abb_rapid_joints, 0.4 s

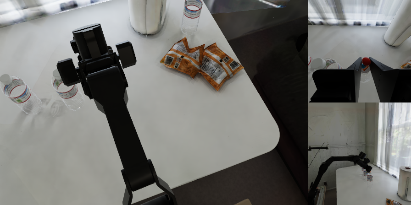R joints 0 119 113 -34 0 0, 581 1 224, 77 0 -64, 0 -100 0, 12. Camera 141 8 815, 39 -16 -91, -36 -93 1
MoveAbsJ [0.2,119.0,113.4,-34.4,0.2,-0.2], vmax, fine, tool0;
g_MoveTo 12.1;

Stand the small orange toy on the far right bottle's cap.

MoveAbsJ [0.2,119.0,112.9,-33.9,0.2,-0.2], vmax, fine, tool0;
g_MoveTo 50.1;
